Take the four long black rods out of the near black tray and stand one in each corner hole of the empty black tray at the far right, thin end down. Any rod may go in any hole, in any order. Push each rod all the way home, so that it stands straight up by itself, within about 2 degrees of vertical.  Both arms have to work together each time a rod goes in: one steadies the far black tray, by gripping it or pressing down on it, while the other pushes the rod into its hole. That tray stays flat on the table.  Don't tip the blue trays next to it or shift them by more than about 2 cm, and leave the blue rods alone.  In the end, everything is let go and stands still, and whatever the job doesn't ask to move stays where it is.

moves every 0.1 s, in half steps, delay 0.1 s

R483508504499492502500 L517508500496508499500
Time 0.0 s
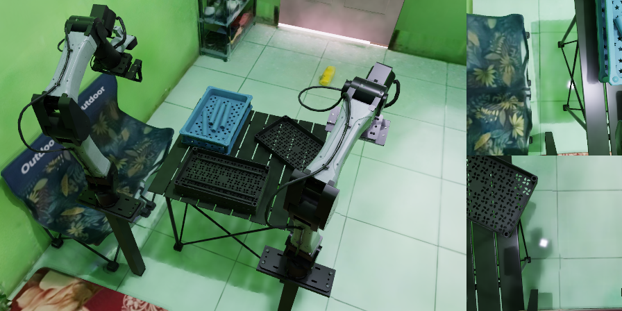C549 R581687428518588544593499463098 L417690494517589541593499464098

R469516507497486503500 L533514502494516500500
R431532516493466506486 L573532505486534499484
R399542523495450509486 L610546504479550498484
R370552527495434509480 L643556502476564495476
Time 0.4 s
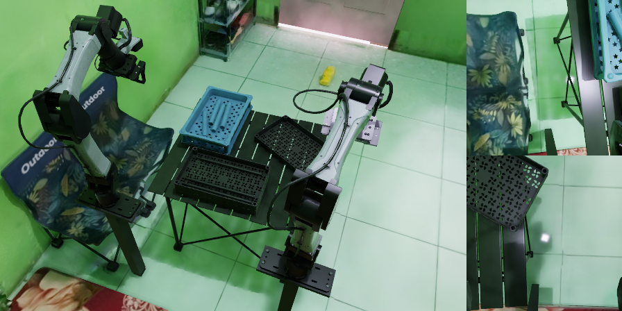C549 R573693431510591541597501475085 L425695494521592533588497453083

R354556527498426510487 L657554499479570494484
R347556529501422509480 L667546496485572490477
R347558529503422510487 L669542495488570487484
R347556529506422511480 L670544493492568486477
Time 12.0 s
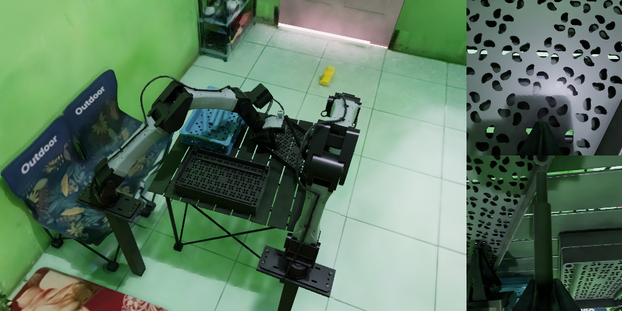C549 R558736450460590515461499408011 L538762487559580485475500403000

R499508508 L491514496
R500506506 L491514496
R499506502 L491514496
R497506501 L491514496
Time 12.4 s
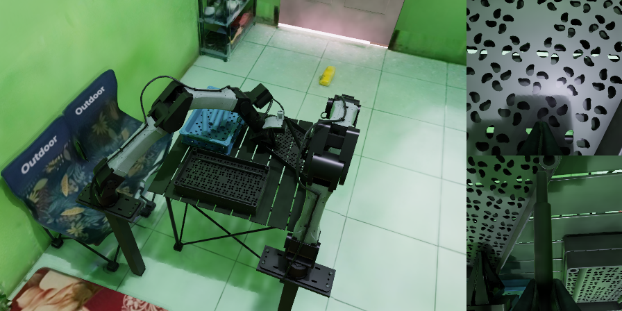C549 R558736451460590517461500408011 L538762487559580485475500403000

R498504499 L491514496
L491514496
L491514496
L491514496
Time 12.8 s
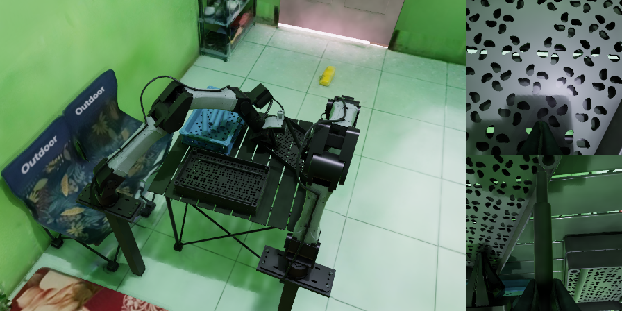C549 R558737451460590517460500408011 L538762487559580485475500403000

L491514496
L491514496
L491514496
R502504494 L491514496
R505508491 L491514496
R505508493 L491514496
R504500500 L491514496
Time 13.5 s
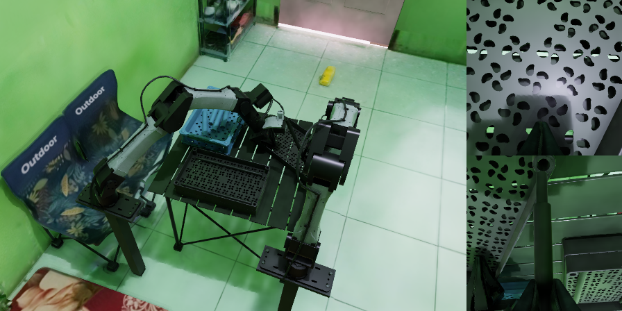C549 R558738450459590517459499409011 L538762487559580485475500403000

R501496503 L491514496
R501496503 L491514496
R501496503 L491514496
R501496503 L491514496
R500496500 L491514496
R500496500 L491514496
R500496500 L491514496
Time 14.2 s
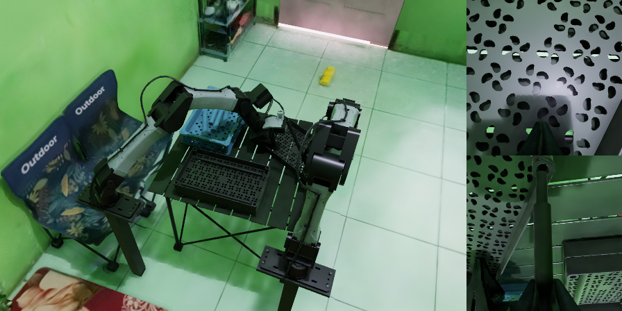C549 R558739450460590517459499409011 L538762487559580485475500403000

R500496500 L491514496
R500496500 L491514496
R500496500 L491514496
R500496500 L491514496
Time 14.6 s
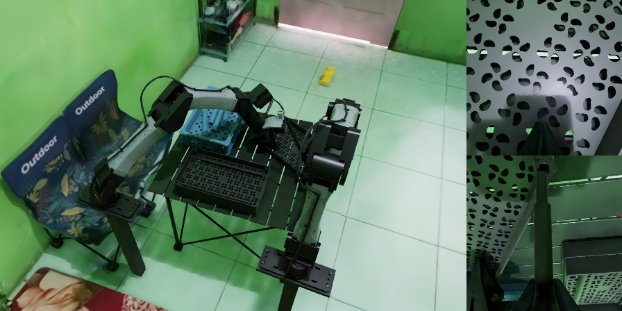C549 R558738450460590517460499408011 L538762487559580485475500403000

L491514496
L491514496
L491514496
L491514496
R500506500 L491514496
R500510500496502500490 L491514496
R500518500493502502490 L491514496
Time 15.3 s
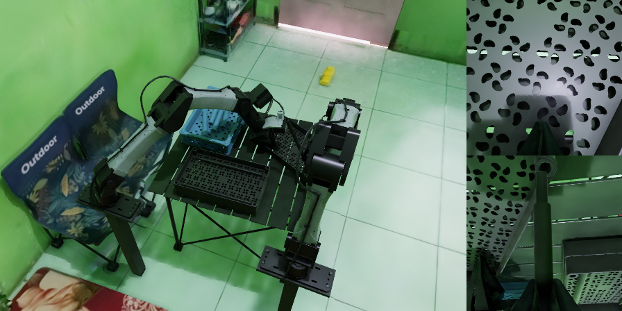C549 R558738450460590518460500408011 L538762487559580485475500403000

R500524500490502503490 L491514496
R500528500490502503490 L491514496
R501534498488502504490 L491514496
R498530499488502504490 L491514496
R498528499490502503490 L491514496
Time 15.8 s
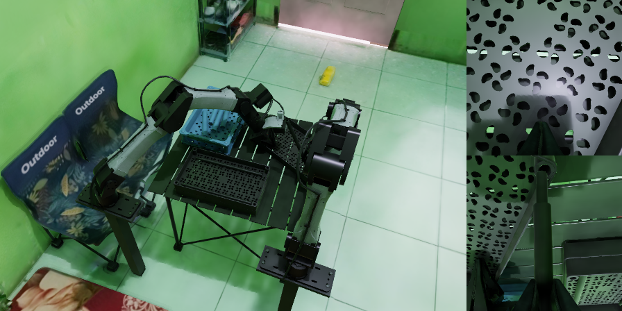C549 R558740450459590516460498408011 L538762487559580485475500403000

R498522499492502503490 L491514496
R500520500493502502490 L491514496
R499520497492502503490 L491514496
R499520497492502503490 L491514496
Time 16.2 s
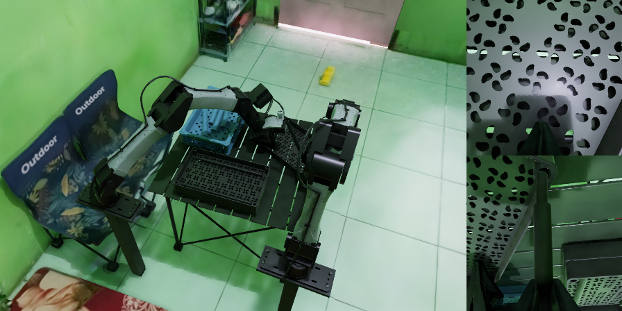C549 R558740450459590516460498408011 L538762487559580485475500403000

R501518498493502502490 L491514496
R499512497 L491514496
R501508498 L491514496
R503506497 L491514496498500506500
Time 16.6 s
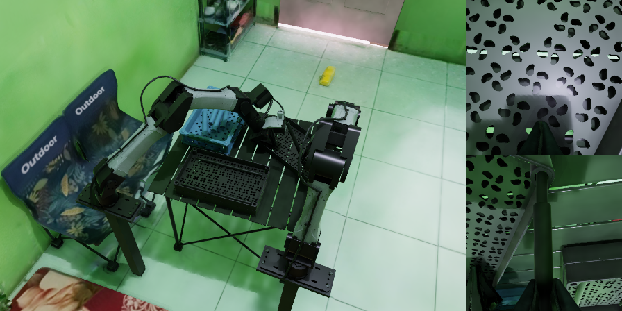C549 R558742450458590514460496409011 L538762487559580485475500403000

R503504499 L491514496
R501504498 L491514496
R501504498 L491514496
R501504498 L491514496
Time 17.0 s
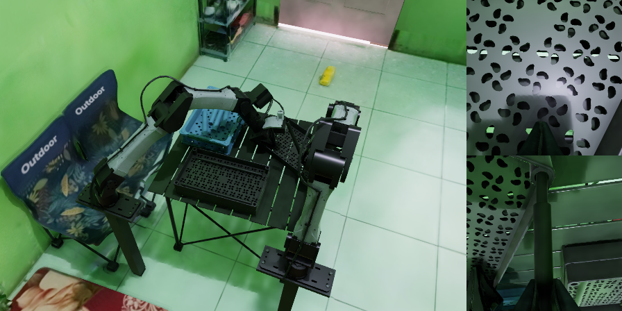C549 R558742450458590515459496409011 L538762487559580485475500403000

R501504498 L491514496
R501504498 L491514496498500506500
R501504498 L491514496
R501504498 L491514496
R501504498 L491514496
R500504500499498502490 L491514496
R499506502500498504490 L491514496
R502506501505498510490 L491514496
R504506500508500518490 L491514496
R508504497513498527490 L491514496
R511504494517498532490 L491514496
R512506492521496534490 L491514496
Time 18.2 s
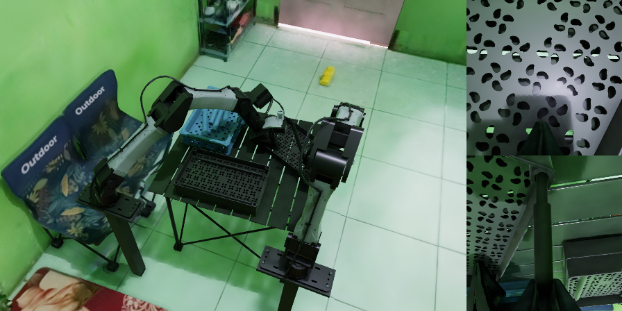C549 R560741450450584519458495410011 L538762487559580485475500403000

R514508491521496534490 L491514496
R515512489521494534490 L491514496
R515514489522492532490 L491514496
R515518489521492528490 L491514496
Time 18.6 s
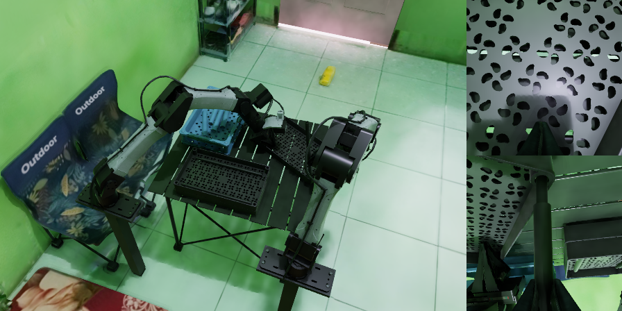C549 R563741448435571527457495410011 L538762487559580485475500403000

R513520490519492522490 L491514496
R509524493516492513490 L491514496
R507522494512492507490 L490514498
R501520496510492502490 L490514498
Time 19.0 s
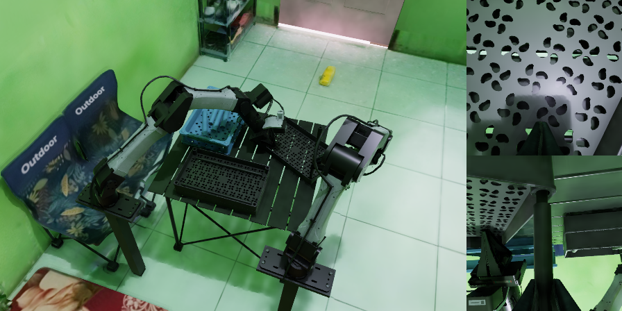C549 R565743447427561532457496410011 L538762487559579484474500403000

R501514498507494498490 L490514498
R500504500507496498490 L490514498
R499500502506498500490 L490514498
R499500502506498500490 L490514498
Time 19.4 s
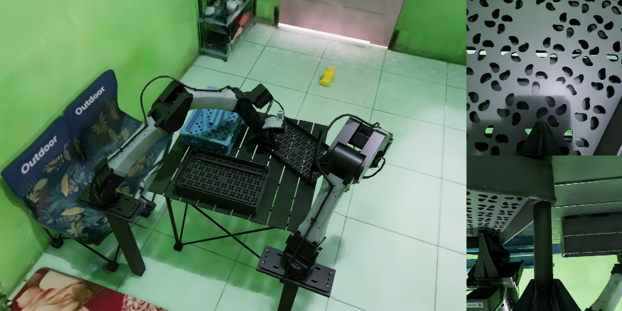C549 R566744446426560532458497409011 L538762486559579484474500403000

L490514498
L490514498
L490514498
L490514498
L490514498
L490514498
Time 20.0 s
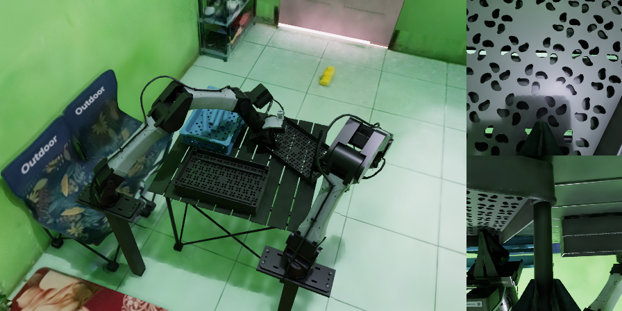C549 R566744446426559532459498409011 L538762486559579484474500403000

L490514498
L490514498
L490514498
L490514498
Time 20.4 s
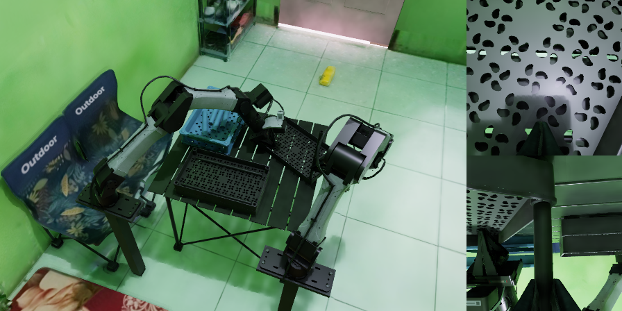C549 R565744446426559532459499409011 L538762486559579484474500403000

L490514498
L490514498
R499498502500500500535 L490514498
R497494501502500501535 L490514498
R497492501501502503526 L490514498
R497480501 L490514498
R509464499 L490514498
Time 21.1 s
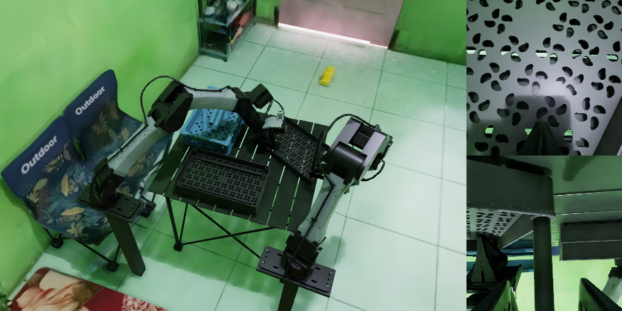C549 R566747446426560531460499409044 L538762486559579484474500403000

R520450493 L490514498
R538426485501502503500 L490514498
R555406479502500501500 L490514498
R551414485509488493500 L490514498
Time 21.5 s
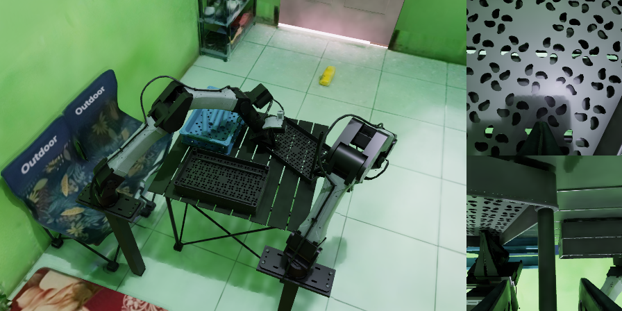C549 R571742446428561533460501408044 L538762486559579484474500403000

R534430494515474484500 L490514498
R512458509520456476500 L490514498
R500476523526446467500 L490514498
R491484535530438462500 L490514498
